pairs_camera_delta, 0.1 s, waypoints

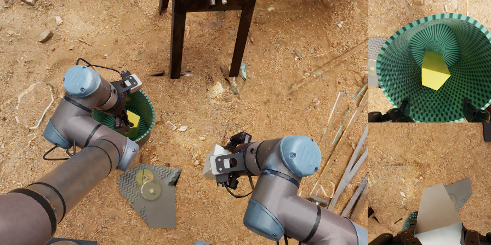R 96 102 911, -39 13 91, -33 90 -27, 60. L -173 -32 1085, 22 21 95, -14 -96 24, 79. Camera 1307, 8 -27 -96

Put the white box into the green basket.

R: position x=+0 y=-1 z=-1 rotation rx=+0.1 ry=-0.1 rz=-0.3 grip=-39 | L: position x=-76 y=+29 z=-26 rotation rx=-0.2 ry=-0.1 rz=+0.1 grip=-1
